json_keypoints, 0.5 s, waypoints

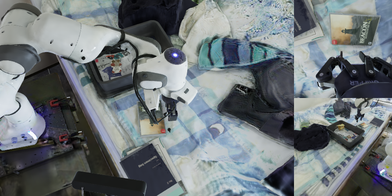R 558 -280 94, -2 -6 -100, 27 96 -6, 60. Camera 252 -745 1173, 20 45 -87, 92 -40 0
{"arm": {"points": [561.1, -272.6, 213.4, 547.3, -318.2, 96.2, 569.2, -241.4, 91.1]}}

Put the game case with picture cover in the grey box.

{"arm": {"points": [563.8, -265.7, 213.5, 548.0, -313.8, 97.6, 571.6, -237.9, 90.3]}}
